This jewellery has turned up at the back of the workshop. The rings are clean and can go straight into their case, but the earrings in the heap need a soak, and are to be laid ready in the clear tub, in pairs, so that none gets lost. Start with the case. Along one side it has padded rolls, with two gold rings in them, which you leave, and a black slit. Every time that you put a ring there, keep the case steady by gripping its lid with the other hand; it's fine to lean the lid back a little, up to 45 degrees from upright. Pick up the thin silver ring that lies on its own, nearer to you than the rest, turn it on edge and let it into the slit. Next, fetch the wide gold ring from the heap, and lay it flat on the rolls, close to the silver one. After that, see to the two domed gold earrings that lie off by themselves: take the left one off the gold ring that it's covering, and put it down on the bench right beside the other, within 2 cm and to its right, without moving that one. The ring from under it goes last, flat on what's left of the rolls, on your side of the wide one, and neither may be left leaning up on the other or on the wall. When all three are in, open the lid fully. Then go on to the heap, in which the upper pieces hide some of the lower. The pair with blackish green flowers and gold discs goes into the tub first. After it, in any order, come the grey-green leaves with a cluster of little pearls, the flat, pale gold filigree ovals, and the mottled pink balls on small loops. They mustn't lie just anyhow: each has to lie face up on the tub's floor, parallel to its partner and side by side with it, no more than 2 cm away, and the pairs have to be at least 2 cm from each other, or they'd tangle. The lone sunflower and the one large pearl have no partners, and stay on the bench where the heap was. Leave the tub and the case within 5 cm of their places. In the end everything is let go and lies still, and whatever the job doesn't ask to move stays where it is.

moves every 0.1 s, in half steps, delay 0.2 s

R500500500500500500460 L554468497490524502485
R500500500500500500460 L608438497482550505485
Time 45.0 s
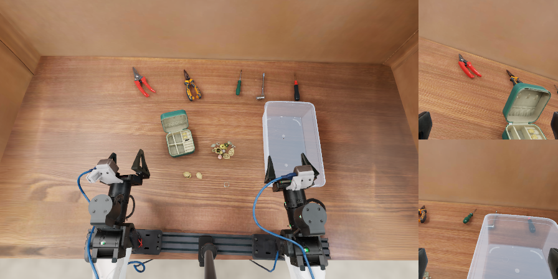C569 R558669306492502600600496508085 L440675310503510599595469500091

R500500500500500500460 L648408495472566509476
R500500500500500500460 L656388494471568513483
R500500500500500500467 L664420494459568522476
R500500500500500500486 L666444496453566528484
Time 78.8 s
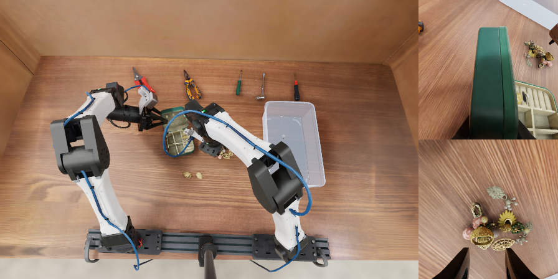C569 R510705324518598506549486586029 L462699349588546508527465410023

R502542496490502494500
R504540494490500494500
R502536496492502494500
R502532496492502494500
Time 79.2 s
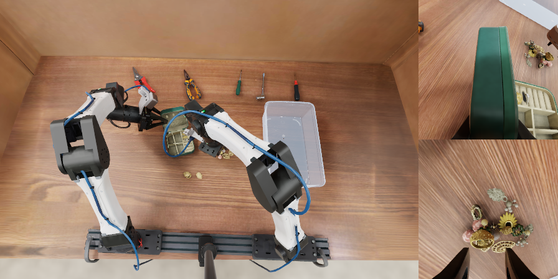C569 R509706324519598505549486586029 L462699349588546508527465410023

R502532496492502494500
R502532496492500496500
R502524498494500496500
R500510500
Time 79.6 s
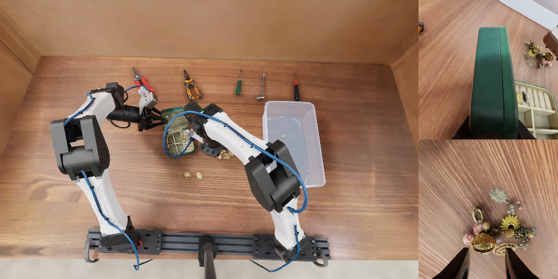C569 R510709323521598503548487587029 L462699349588546508527465410023

hold
hold
R498498502
R496498502
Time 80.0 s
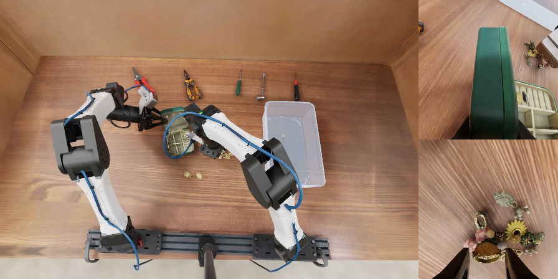C569 R510711323522598501548488587029 L462699349588546508527465410023

R496498502
R496498502
R498498502
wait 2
R498498500500500502495
R498498500500500502495
R500498502500500502494
R500498502500502500494
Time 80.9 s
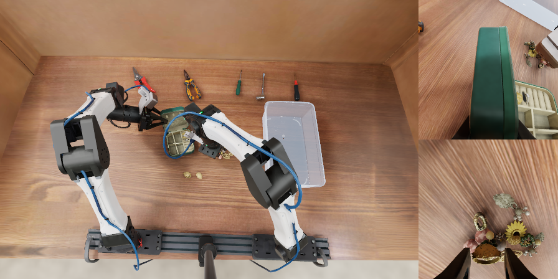C569 R510711323521598501548488587024 L462699349588546508527465410023

R500498502500500500494
R500498502500500500494
R502500500500500500495
R502500498500500500495
